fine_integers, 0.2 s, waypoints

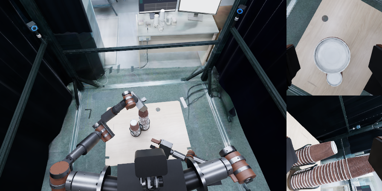R 243 -50 303, 52 85 -8, 34 -12 93, 72. L 503 -2 445, 21 -34 -92, -86 -50 -1, 72. Camera -83 15 1514, 53 -2 -85, -8 -100 -3
24289,-5022,30302,9700,19940,20455,7200,50251,-154,44507,25098,-14437,5294,7179

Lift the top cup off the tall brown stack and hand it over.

24286,-5021,30301,9700,19941,20455,7200,50508,-98,43353,25142,-14392,5276,7181
